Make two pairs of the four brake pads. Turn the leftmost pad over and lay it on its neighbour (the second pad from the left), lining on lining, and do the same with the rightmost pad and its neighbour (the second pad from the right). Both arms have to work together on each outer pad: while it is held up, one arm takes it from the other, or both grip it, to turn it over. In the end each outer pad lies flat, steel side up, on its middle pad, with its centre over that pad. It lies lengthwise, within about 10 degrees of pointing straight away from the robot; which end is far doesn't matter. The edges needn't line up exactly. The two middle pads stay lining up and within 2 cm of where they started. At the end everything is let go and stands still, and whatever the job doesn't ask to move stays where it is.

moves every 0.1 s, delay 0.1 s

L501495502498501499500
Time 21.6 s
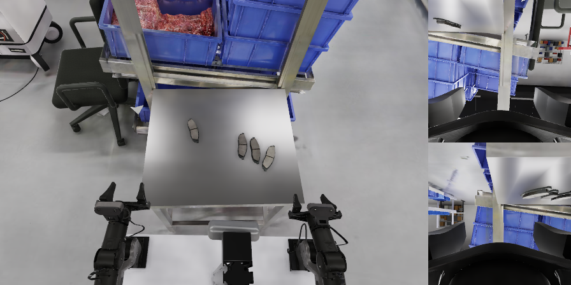C563 R584720314499535594400500499086 L434708316503511599400504502086

L502491504496501498500
L506478511490503496500
L510464518486504494500
L514456531482504492475
L517457540479503491475
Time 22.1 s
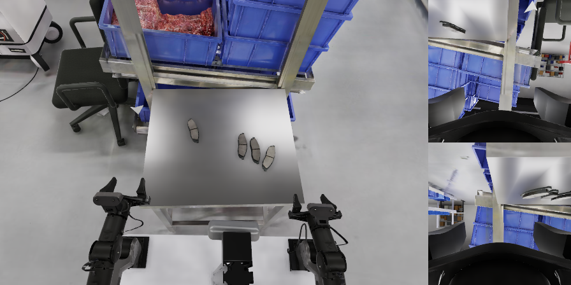C563 R584720314499535594400500499086 L437701321507527596400509504074

L518466543481502492487
L517475542484500494500
L514481540486499496500
L509486527491499498500
L510490527492499499500
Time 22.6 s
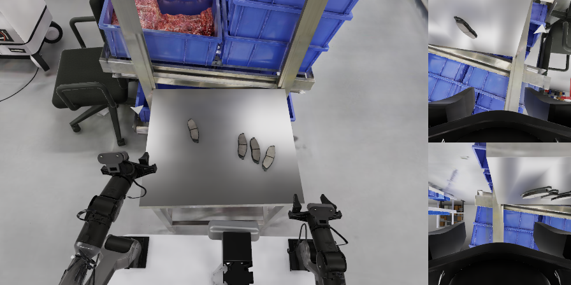C563 R584720314499535594400500499086 L443692338511551586402518502061

L513493531491498499500
L516491538490498498500
L511492529493498499500
L511494527494498500500
L514497528493498500500
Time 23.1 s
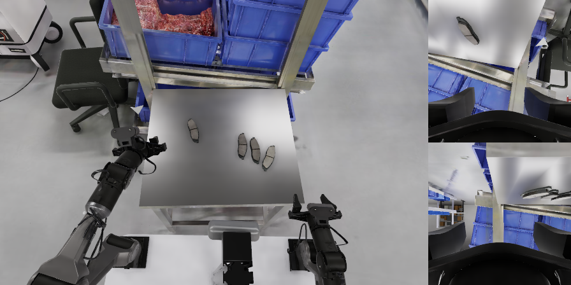C563 R584720314499535594400500499086 L449693350510562578402520497061

L516499534492497500500
L511496525494498501500
L511498523495497501500
L513501524495497502500
L516503529494496502500
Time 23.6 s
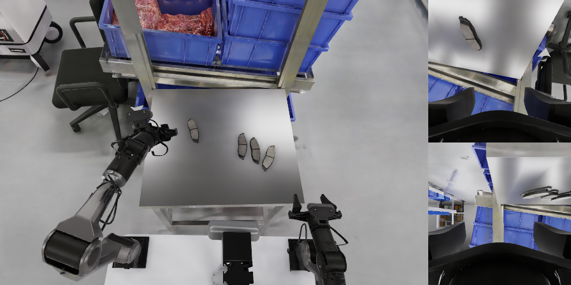C563 R584720314499535594400500499086 L456699363508572569402519491061

L510498521497497502500
L510499519497497502500
L511501520497497502500
L514504523496496503500
L509499516498496503500
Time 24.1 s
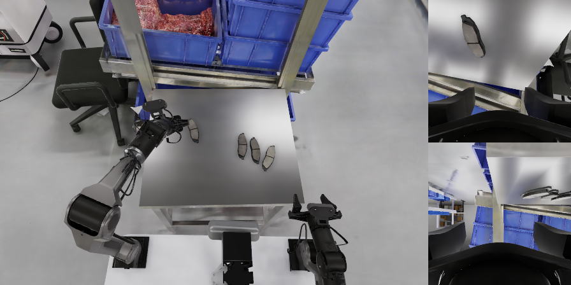C563 R584720314499535594400500499086 L464708375504579561402516486061

L509499514498496503500
L510500516498496503500
L512503519497495504500
L508497512499496504500
L507498510499496504500
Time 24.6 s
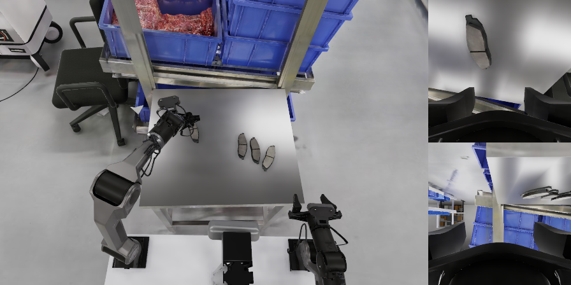C563 R584720314499535594400500499086 L471720384499584554402511481061

L508499511500495504500
L510502514499494505500
L506495509500495504500
L504491507501496504500
L502488506501496504500
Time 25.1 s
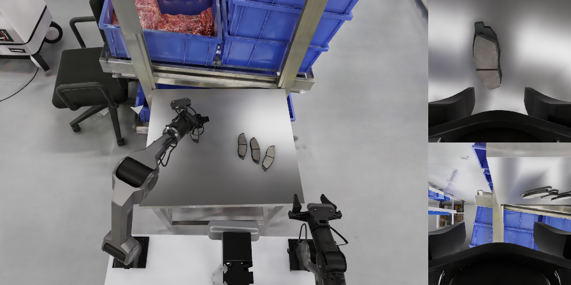C563 R584720314499535594400500499086 L477733389494587549403506477061

L501486506502496504500
L500483504502496504500
L499479502502496504500
L497474502503496504500
L495469500504497503500
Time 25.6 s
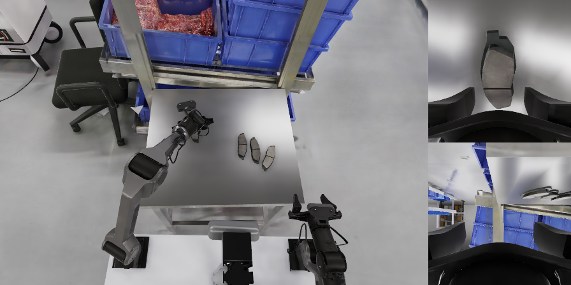C563 R584720314499535594400500499086 L481740392491588546403503474061

L494468499504497503500
L494469500504497503500
L495471500503497503500
L495473500503497503500
L495475498502497503500
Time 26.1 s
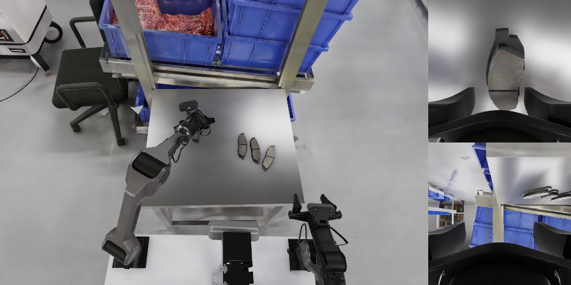C563 R584720314499535594400500499086 L482741394490588547404503473061

L494475497502497503500
L493474496502497503500
L493474495502497503500
L493474495502497503500
L493474495502497503500
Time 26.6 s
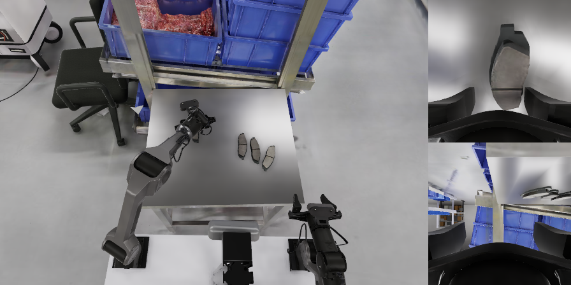C563 R584720314499535594400500499086 L482741394489587547404502473061

L493474494501497503500
L493476495501498502500
L494477498
L496479501503499500500
L498486501
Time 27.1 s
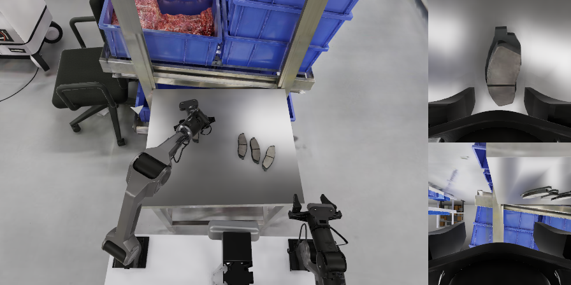C563 R584720314499535594400500499086 L481737393486587546404500471061

L498493501
L499498501
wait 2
L500503501
L499506501501501500500
L499509501
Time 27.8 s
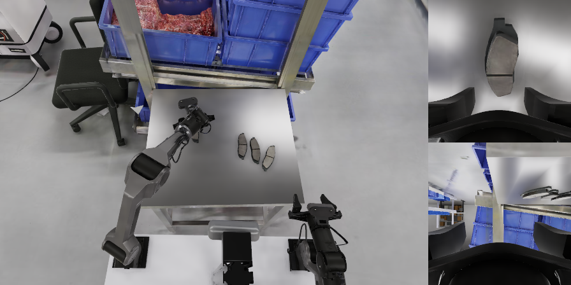C563 R584720314499535594400500499086 L481736393486587548404500471061

L500512500
L500513500
L500514500
L500515499
L500517499
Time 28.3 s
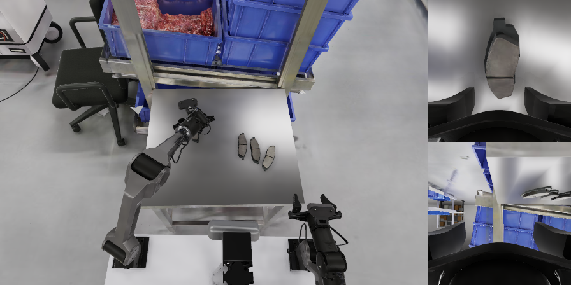C563 R584720314499535594400500499086 L481737393486586549404501471061

L500519499
L500520499
L499521498
L499521498
L499521498
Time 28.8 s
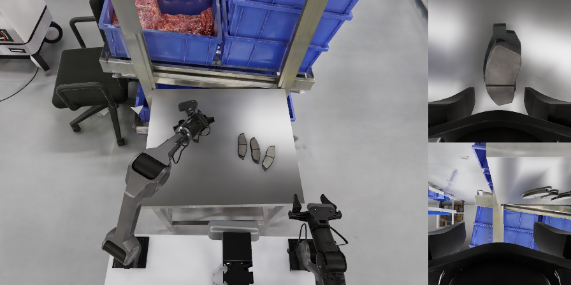C563 R584720314499535594400500499086 L480740393486586550404501471061

L500521498
L500521498
L500500500500500500500
L500500500
L500503499
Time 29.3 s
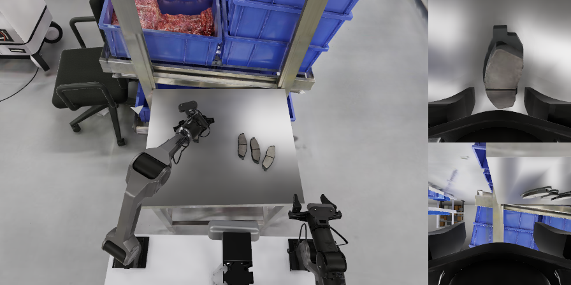C563 R584720314499535594400500499086 L480741394486585551404502471061

L500503499
L500503499
L500503499
L500503499499500500460
L500503499499500500460
L500503499499500500460
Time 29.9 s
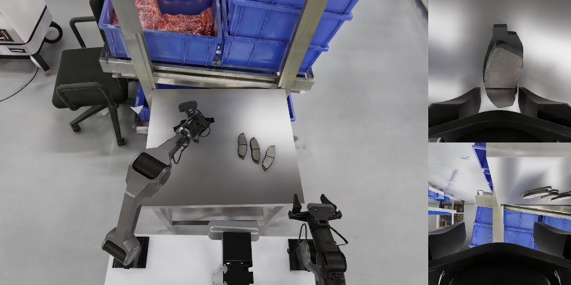C563 R584720314499535594400500499086 L480741394486585551404502471037

L500502499500500500463
L500502499500500500463
L500502499500500500463
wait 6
R498498500499500502500 L501496500
R496495500498500505500 L501490500
R491488501495499511500 L502478498499500496490
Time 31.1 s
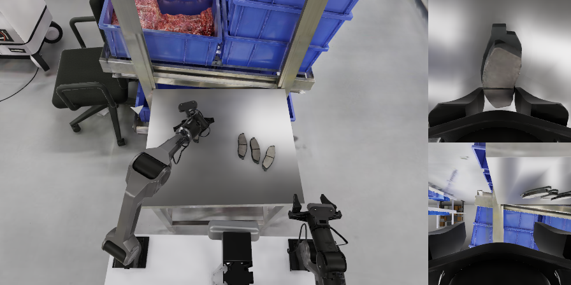C563 R584720314499536593400499499086 L480741394486585551404502471037

R487481502493499516500 L505467496498499493490
R483470505492500521486 L510461494498497486490
R480464507492500523486 L514455494499496480490
R478463509492500524493 L516452495500495475490
R477463510491500524500 L517453495500495474490
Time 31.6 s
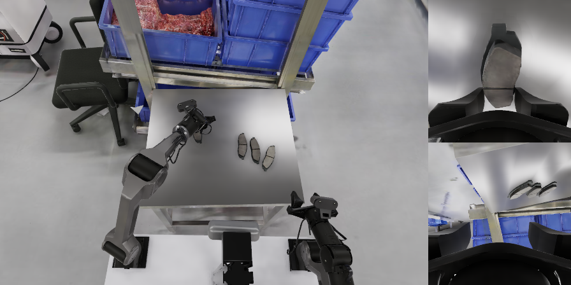C563 R578714315488547588404472501073 L484734389499590543407515466037

R476464512491500524500 L518454495500494473490
R475464514490500524500 L519456494500495472490
R473464516490500524500 L520457493499495471490
R472464517490499524500 L521458492499495471490
R471465518489499524500 L522457494500494471490
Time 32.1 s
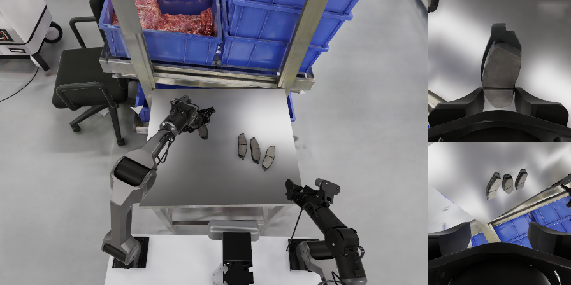C563 R568704320472554580418444509073 L490723385524589538419540456037

R470465519489499523500 L523456494500494470490
R470466521488499523500 L523455495501494469490
R469466521488499524500 L523454496501493468490
R466466522488498524500 L523453497501493468490
R465466522488498524500 L523452497501492468490
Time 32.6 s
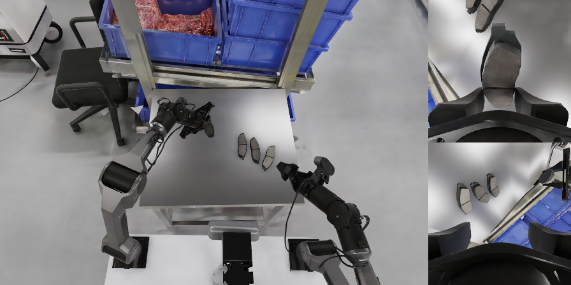C563 R559695328459556571436426521073 L496714380546582535437558448037

R464467523487498524500 L523451497501492468490
R463467522487498524500 L523451497500491467490
R463467523487497524500 L523450497499491467490
R462467522487497524500 L522449497499491466490
R472472512492496518500 L516457501500493474490
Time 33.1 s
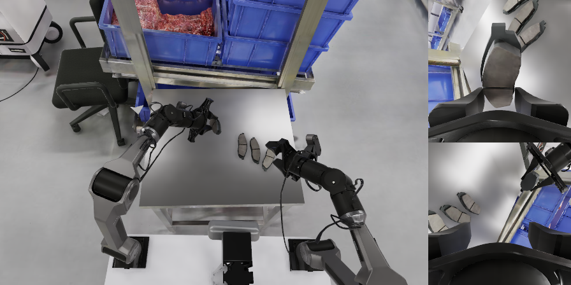C563 R547688342443556560462417541073 L503702375569563537466572440037

R471472512492496518500 L515458501500493474490
R467470514491495520500 L515456499499493473490
R472471509493495517500 L512461500499494477490
R470470510492495519500 L512462500499495478490
R467468512491494521500 L511464500500495480490
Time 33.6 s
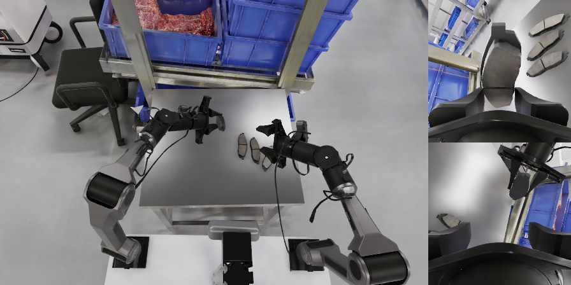C563 R539686351434552554479418553073 L507696373577549541486576436037

R472469506494494518500 L510468500500496483490
R469469507493494518500 L508470502500497486490
R465467509492493520500 L508472502500499488490
R470468504495493517500 L508474501500500489490
R466472503497493515500 L508474501500500489490
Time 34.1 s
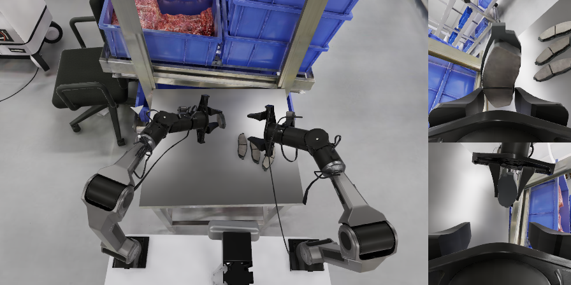C563 R530686362427547549495424565073 L507694374578545544492576436037

R463474501500492513500 L507474501500499489490
R463473502501493512500 L507476501500500490490
R466473500503494510500 L506480500500500492490
R471471498504494509500 L504486499500500494490
R475469495505494508500 L502493499500500496490
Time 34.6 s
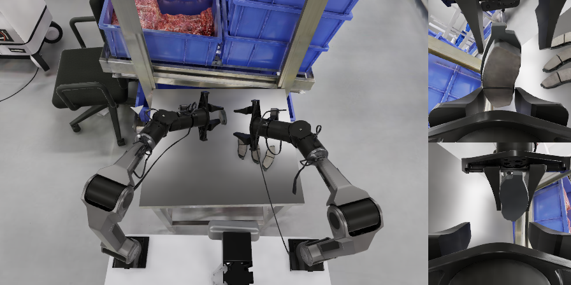C563 R519690368424546545498428570073 L508688375581538545499577436037

R478467493505494508500 L501497499
R480465491506494508500
R482464490506494508500
R485462489506493508500 L500502499
R486462488506493507500
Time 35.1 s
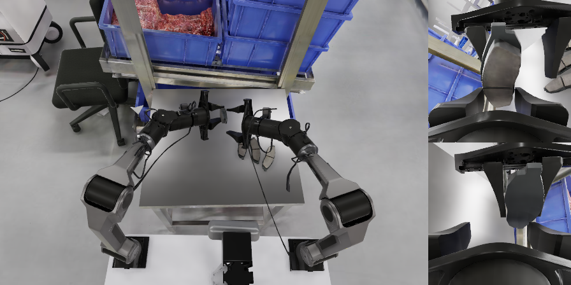C563 R515693370424546545499429570073 L509687375581537545501577436037

R485462488507493507500
R484462488507493507500
R485462488506493508500
R487461486506493508500
R488459484506492508500
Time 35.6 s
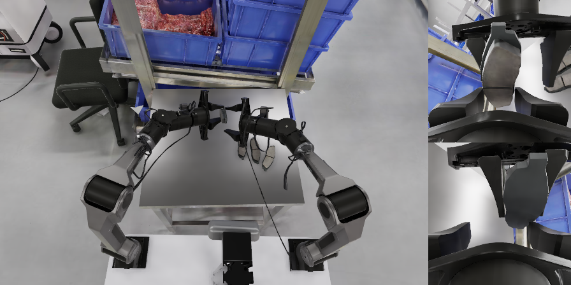C563 R513694373425546547500429570073 L509687375581537545501577436037

R489458483507492507500
R489458483507492507500
R489458483507492508500
R490462483506492507500
R491470484504493505500 L501502500
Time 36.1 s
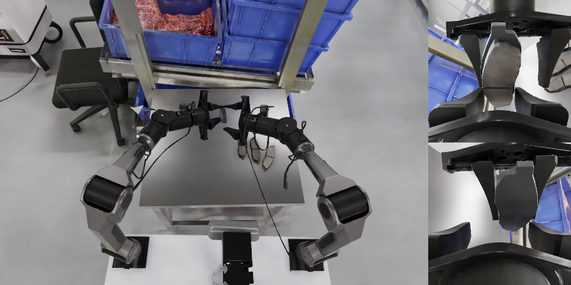C563 R513690373423542547502426568073 L509686374582536546501578437037

R493481487502494503500 L501504501
R493487488501494502500 L501507501
R499500496 L500505502
R504508504 L499503502
R505508507498503499500
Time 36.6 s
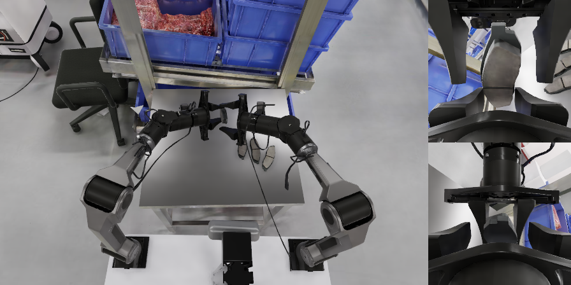C563 R509682367417537542498424565073 L509687374582536545501577436037

R505508506498503499500
R504507506499503499500
R504507505
R502505504
R501504502
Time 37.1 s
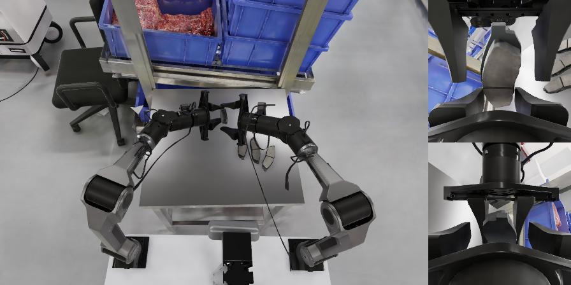C563 R510683368418538543499424565073 L509688374582537545501577436037

R500502501
hold
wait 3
R502500501
R505500502
R504499502
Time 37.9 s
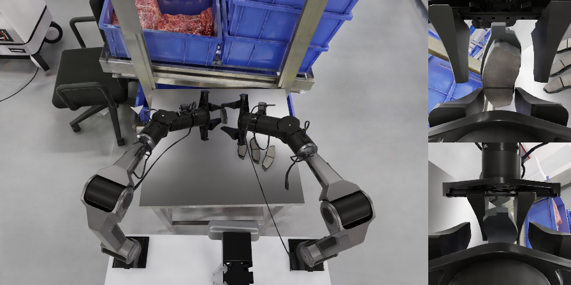C563 R511684369419539544500425566073 L509688374582537545501577436037

R502499500
R499499498
R499499498
R499499498
R499499498
R499499498
hold
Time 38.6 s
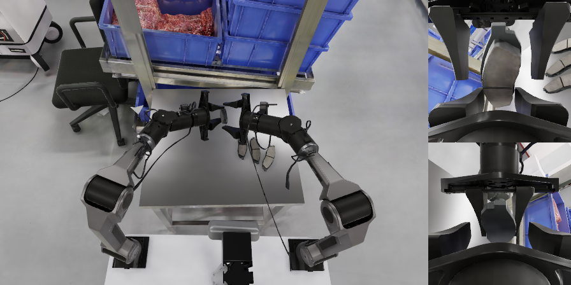C563 R511684370419539544500425566073 L509688374582537545501577436037

hold
hold
hold
R500499500500501500460
R500499500500501500460
